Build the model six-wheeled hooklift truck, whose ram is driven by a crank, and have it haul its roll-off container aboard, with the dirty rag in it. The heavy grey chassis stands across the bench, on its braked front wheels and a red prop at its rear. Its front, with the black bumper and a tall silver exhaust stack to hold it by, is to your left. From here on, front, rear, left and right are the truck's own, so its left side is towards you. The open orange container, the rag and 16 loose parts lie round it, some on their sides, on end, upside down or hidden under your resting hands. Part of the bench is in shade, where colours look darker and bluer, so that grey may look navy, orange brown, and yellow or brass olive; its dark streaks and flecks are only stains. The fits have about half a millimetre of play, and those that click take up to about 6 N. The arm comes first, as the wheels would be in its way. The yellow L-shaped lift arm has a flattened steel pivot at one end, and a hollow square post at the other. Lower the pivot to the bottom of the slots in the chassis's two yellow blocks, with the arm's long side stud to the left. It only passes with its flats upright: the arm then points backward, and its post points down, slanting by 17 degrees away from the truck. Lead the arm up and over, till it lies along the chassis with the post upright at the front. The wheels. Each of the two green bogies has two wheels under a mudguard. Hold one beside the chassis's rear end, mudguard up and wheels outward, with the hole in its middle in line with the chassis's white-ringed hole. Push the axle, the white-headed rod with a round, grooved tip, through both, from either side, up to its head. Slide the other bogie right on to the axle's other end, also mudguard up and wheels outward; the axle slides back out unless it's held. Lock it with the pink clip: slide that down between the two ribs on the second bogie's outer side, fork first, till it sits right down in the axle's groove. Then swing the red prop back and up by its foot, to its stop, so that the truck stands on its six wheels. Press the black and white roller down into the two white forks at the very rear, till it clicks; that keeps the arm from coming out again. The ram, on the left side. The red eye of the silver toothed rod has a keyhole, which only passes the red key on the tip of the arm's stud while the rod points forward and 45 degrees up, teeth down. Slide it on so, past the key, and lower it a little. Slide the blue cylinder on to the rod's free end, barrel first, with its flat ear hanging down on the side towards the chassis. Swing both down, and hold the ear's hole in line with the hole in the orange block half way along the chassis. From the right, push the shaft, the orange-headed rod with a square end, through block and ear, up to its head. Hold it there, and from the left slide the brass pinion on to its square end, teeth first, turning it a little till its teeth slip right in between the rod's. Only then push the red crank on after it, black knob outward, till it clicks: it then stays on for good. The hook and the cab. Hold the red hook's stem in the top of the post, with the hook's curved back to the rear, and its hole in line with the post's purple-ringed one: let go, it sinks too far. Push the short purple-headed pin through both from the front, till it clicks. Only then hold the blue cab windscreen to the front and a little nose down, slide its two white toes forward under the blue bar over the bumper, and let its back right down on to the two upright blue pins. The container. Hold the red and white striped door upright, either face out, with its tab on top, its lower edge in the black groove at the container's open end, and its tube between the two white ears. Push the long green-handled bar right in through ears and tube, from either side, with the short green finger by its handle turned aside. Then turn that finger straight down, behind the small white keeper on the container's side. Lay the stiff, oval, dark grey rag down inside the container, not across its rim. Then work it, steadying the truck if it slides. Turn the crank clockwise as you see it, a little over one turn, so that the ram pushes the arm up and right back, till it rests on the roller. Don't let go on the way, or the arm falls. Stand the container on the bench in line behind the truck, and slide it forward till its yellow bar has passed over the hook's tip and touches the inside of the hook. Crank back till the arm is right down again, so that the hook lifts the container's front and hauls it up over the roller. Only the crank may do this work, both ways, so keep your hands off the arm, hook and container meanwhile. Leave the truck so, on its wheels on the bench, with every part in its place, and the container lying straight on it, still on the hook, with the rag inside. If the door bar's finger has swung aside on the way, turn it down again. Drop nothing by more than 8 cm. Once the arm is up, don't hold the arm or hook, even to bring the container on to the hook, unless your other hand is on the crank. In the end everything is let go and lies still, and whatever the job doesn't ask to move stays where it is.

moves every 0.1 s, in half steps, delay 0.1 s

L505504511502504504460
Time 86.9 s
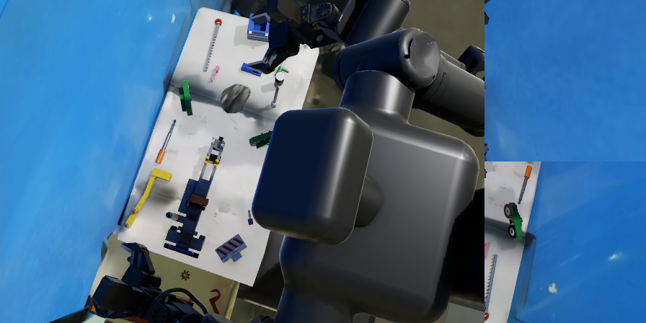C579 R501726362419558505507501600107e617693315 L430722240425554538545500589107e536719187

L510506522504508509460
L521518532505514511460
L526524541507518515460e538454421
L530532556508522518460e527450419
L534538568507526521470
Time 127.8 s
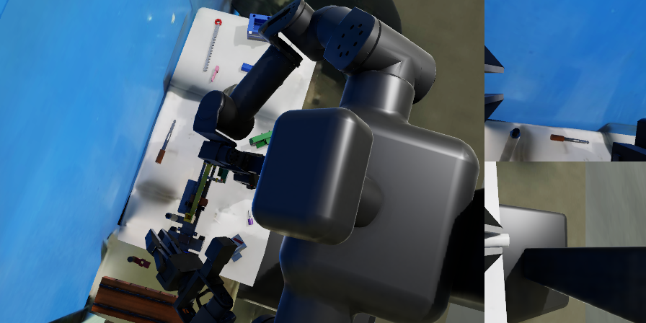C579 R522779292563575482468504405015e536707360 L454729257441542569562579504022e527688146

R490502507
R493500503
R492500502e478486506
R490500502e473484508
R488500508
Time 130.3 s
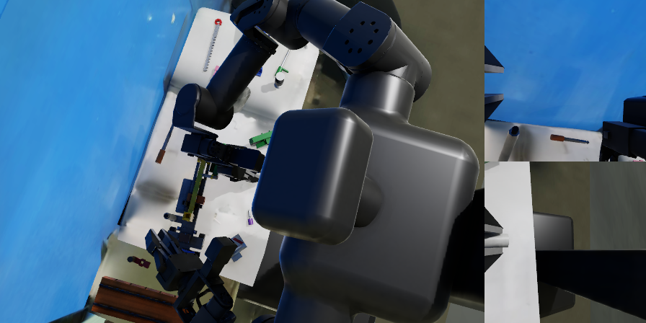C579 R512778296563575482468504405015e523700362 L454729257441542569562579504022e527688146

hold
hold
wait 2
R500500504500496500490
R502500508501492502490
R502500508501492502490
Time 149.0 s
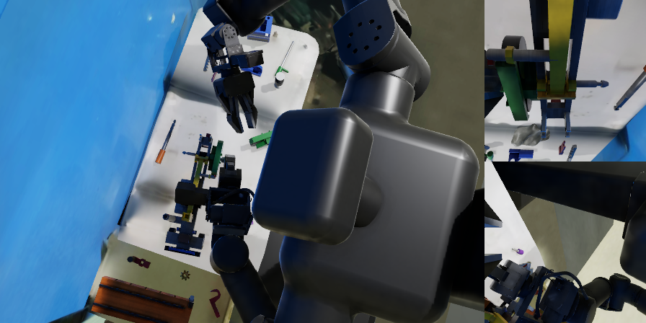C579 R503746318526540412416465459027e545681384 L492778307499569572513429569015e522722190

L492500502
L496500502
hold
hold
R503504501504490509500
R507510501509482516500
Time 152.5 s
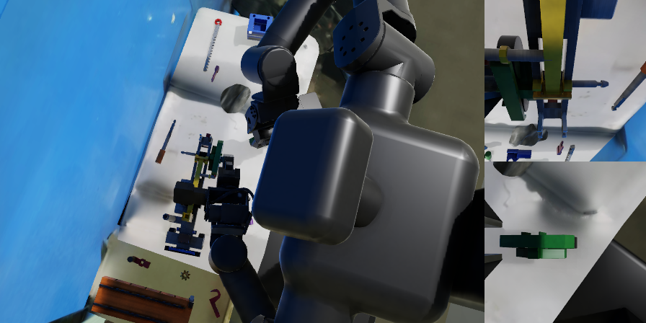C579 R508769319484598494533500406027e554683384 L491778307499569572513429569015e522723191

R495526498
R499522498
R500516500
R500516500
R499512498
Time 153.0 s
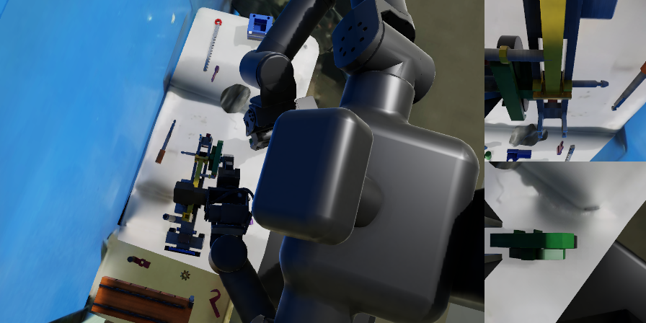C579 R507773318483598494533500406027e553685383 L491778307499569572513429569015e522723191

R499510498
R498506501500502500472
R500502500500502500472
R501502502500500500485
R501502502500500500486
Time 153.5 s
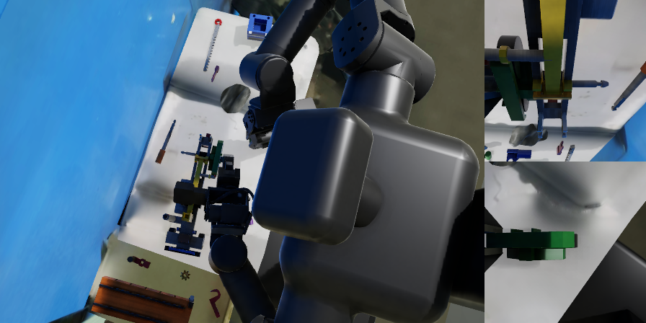C579 R507774318483598494532500405015e553686382 L491778307499569572513429569015e522723191

R501502502500500500486
R501502502502500499486
R501492502
R500482500
R497456499
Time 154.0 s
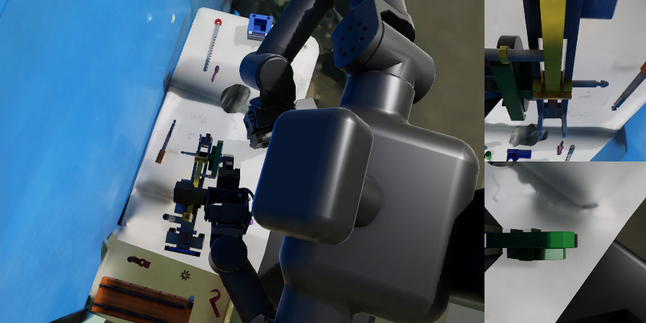C579 R508773318484599495532500405015e553685383 L491778307499569572513429569015e522723191

R496438502
R493458503
R493486503
hold
hold
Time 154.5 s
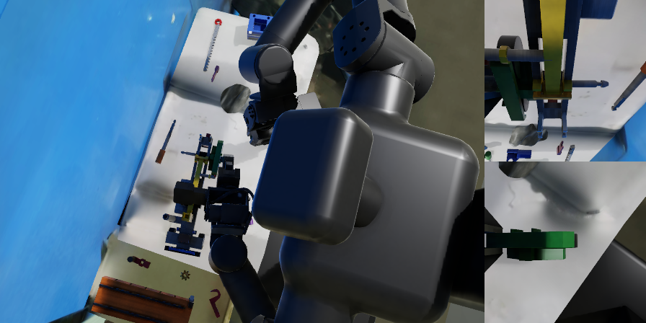C579 R508765318484599495532500405015e553681385 L491778307499569572513429569015e522723191

hold
R486482504497492508490
R477464506496486515490
R450452510494480525490
R429448508492474530490
R407450508494470536490
R395454502494466540490
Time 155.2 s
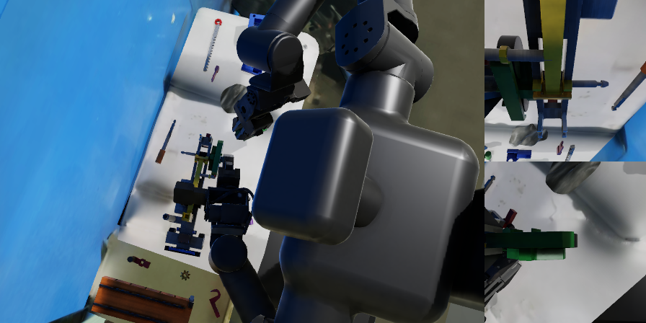C579 R490753319462590481554505416015e552676387 L491778307499569572513429569015e522723191

R392466490497462532490
R390480482502460523490
R388498468503458512490
R396514460507456501490e401540466
R402534455510452489490e374532450
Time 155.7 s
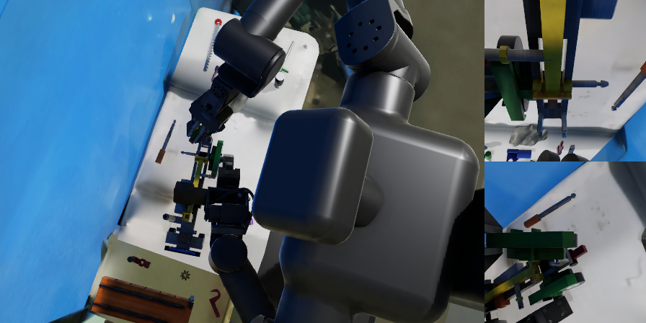C579 R466752313460586467579515441015e538677383 L491778307499569572513429569015e522723191

R415552449513452476490
R429562460521458473490
R439566469524464476490
R463564482524474480490
R483558492525482486490
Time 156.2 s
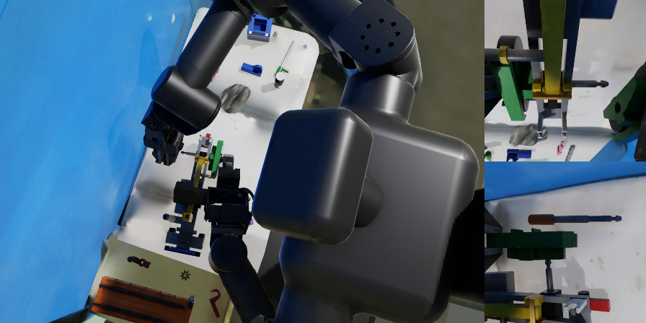C579 R450767303492596473597500474015e509680367 L491778307499569572513429569015e522723191

R497544499518490492490
R502530499513494494490
R502516504507498497490
R498504501
hold
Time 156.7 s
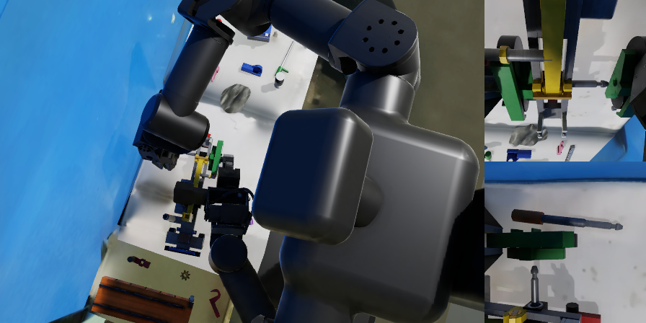C579 R450774302498598482598498480015e501680359 L491778307499569572513429569015e522723191

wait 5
R503500501
R505498502
R509498500
R509500500
R508500498
R509502496
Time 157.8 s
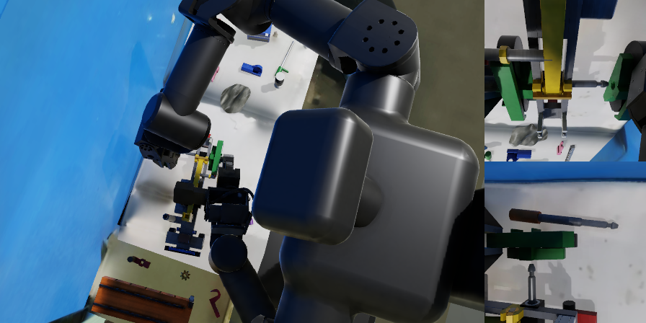C579 R451774303498598483598498480015e502680360 L491778307499569572513429569015e522723191

R511502495
R514500496
R512500497
R511502495
R513502494
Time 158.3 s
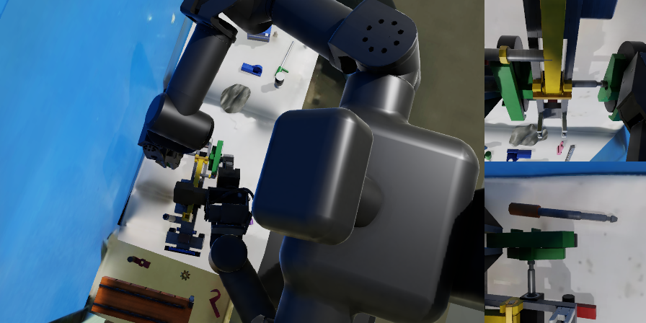C579 R453774302498598483598499480015e503681360 L491778307499569572513429569015e522723191

R514500496
R512500497
R514502498
R516502497
R518502496
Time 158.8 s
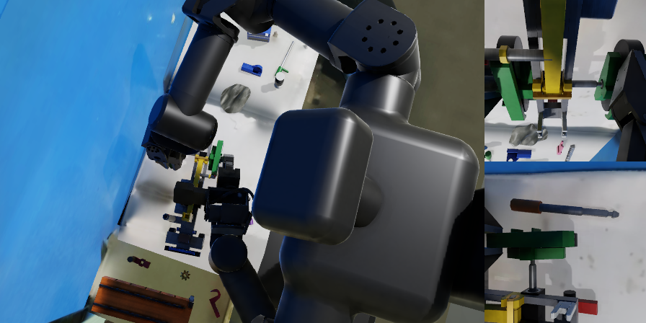C579 R455774302498598482598499480015e503681361 L491778307499569572513429569015e522723191

R513502499
R513502499
R513502499
R514502498
R512502497
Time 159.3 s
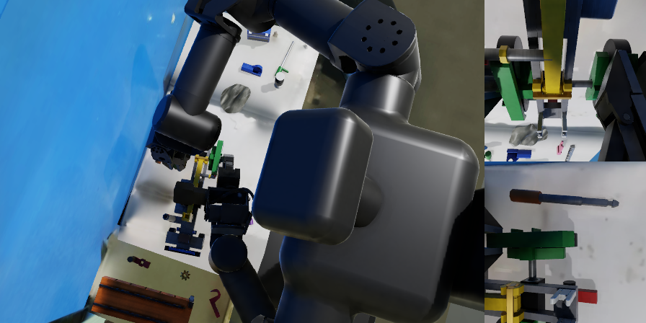C579 R458774301498598482598499480015e504682362 L491778307499569572513429569015e522723191

R512502497
R513500499
R514500498
R513502499
R513502499
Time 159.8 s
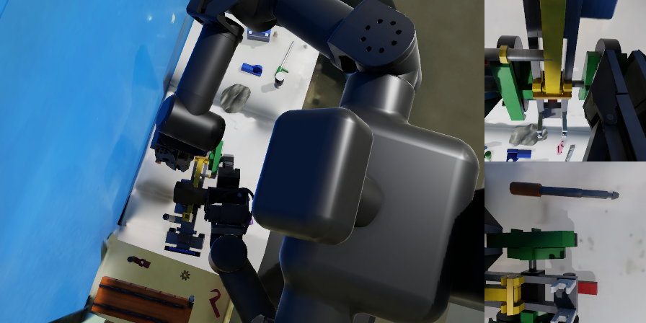C579 R460774301498598482598499480015e505682362 L491778307499569572513429569015e522723191

R512500497
R514502498
R512502497
R512500497
R513500499
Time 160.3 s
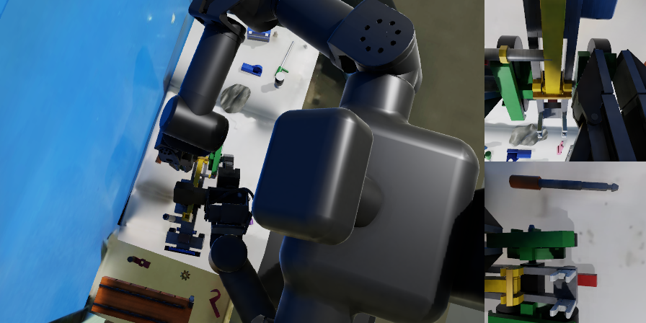C579 R462774300498598483598498480015e506683363 L491778307499569572513429569015e522723191

R513502499
R512502497
R510502498
R508502498
R508502498
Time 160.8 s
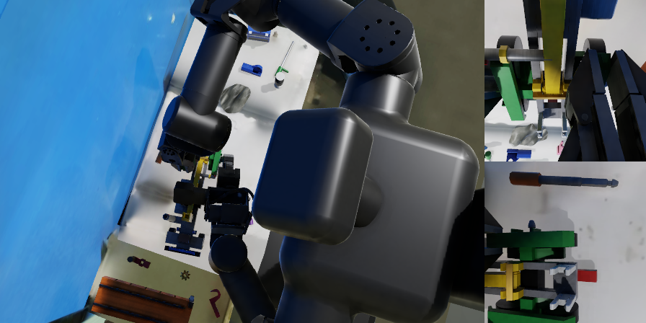C579 R463774300497598483598499480015e506683363 L491778307499569572513429569015e522723191

R508500498
R508500498
R508502498
R508502498
R508502498
R508502498
R508502498
R508502498500500500514
R508502498502500499505
R506502499
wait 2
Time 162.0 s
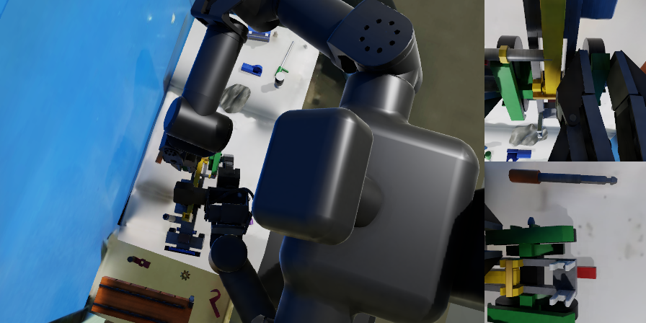C579 R464774300497599483598499479021e507683363 L491778307499569572513429569015e522723191

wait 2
R498494501
R493488503498500501500
R494470507
R497454508
R500454520495502503500
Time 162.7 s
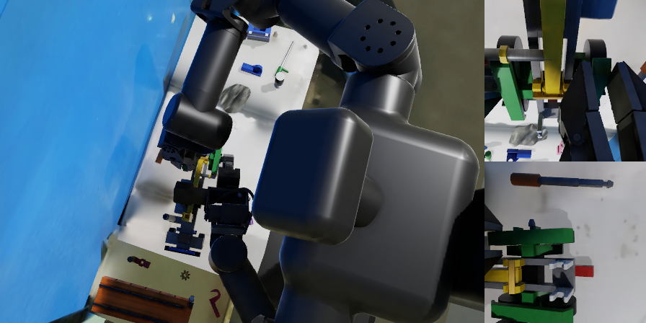C579 R464769302498598483598498479020e509680367 L491778307499569572513429569015e522723191

R501462535490504502500
R510472566487508500500
R517478585483508501500
R524488610480512500500
R528494619478512501500
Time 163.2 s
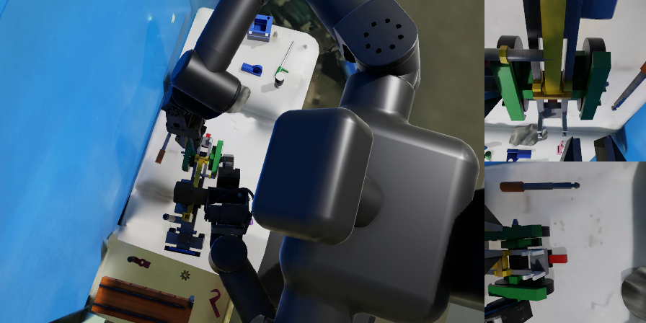C579 R469762318498595468597493475019e524673380 L491778307499569572513429569015e522723191

R530502627479514503500
R532508626478516501500
R534512625479516503500
R533516628480516505500
R534520627481514507500
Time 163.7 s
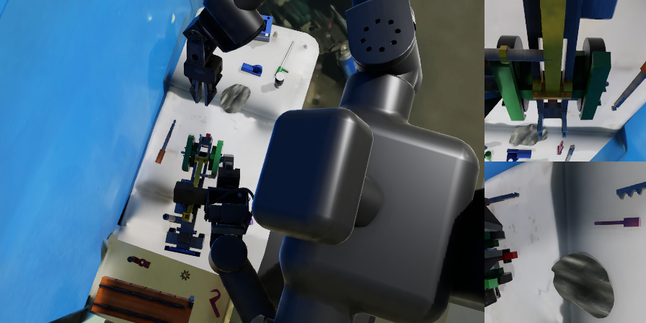C579 R477763348491585448593489466019e548667390 L491778307499569572513429569015e522723191

R534522627483514510500
R534526617486512513500
R532530608491508515500
R526534585497502512500
R521536570505498511500
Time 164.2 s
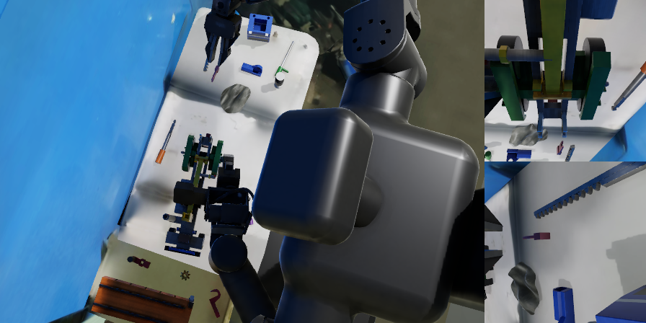C579 R485770376477576439592497461019e555669390 L491778307499569572513429569015e522723191

R510530535506496508500
R506528517504496505500
R499516503
R499508503
hold
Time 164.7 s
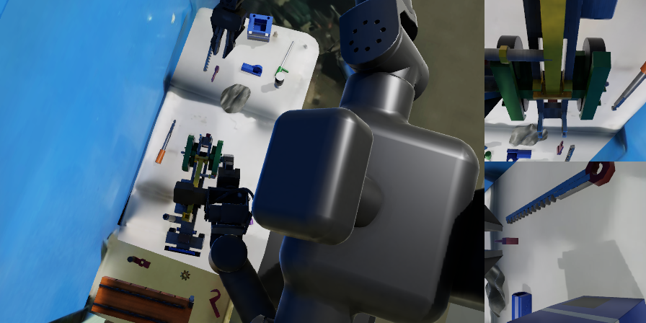C579 R486774380476576440593500463019e553673388 L491778307499569572513429569015e522723191

hold
hold
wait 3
R497508493
R493516485
R493522481501500497500
